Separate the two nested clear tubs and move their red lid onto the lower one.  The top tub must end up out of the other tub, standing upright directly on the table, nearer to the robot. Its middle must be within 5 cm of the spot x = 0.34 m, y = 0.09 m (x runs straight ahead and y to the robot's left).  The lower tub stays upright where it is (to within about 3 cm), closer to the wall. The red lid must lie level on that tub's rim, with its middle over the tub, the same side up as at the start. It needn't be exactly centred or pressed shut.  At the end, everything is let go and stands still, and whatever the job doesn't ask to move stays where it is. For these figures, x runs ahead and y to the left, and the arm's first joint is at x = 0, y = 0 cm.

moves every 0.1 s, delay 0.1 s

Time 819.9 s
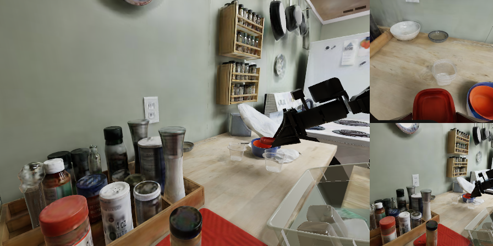C512 R574545392419541542546500589067

R477507524499494497500
R477512523499493497500
R474511525500492498500
R478508522500493499500
R478508523501494500500
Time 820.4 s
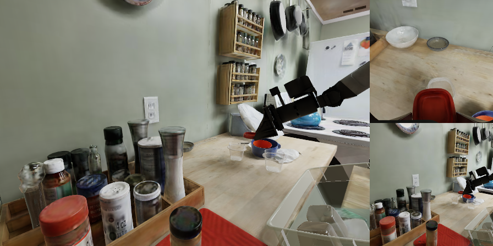C512 R563545403419544538543501590067

R479508520501495500500
R481508518501496500500
R485513516501496500500
R489516514502497500500
R489518513502497500500
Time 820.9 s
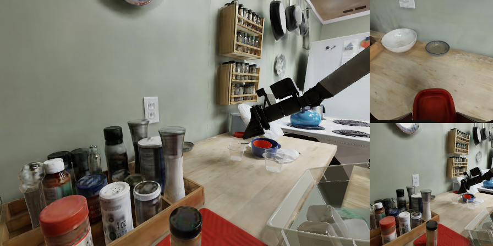C512 R556547409418544536541501591067

R492518510502498501500
R494514508502498502500
R496511507503498502500
R497513506503498502500
R498513505502498501500
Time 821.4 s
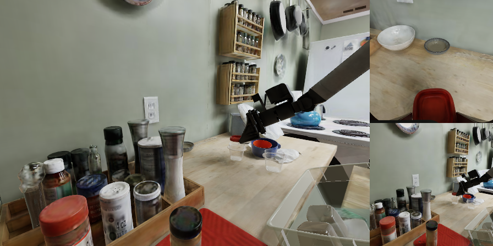C512 R554551411418544536540501591067

R500517503
R501519502
R501519502
R502519501
R503518500
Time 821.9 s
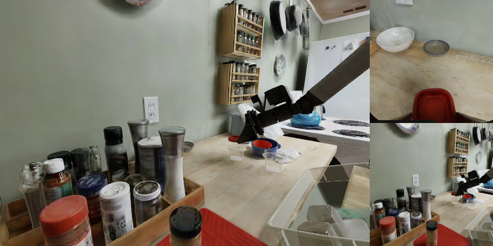C512 R553552412417543536540501591067

R504517500
R504516499
R504517499
R505517498
R504512498
